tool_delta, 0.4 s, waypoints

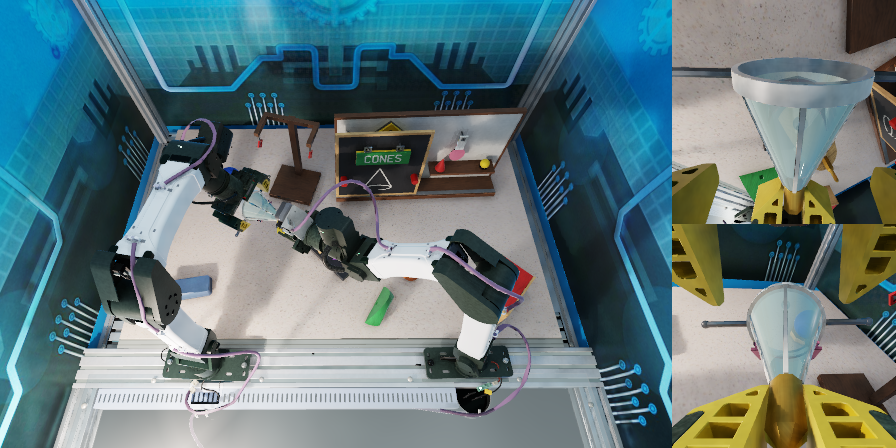R -130 774 453, -80 26 55, 46 -33 82, 17. L -197 745 476, 37 92 16, 45 -32 84, 84. Camera 961, -1 87 50, 100 1 0

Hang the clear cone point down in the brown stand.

R512498496503505501494 L502507468493502502501
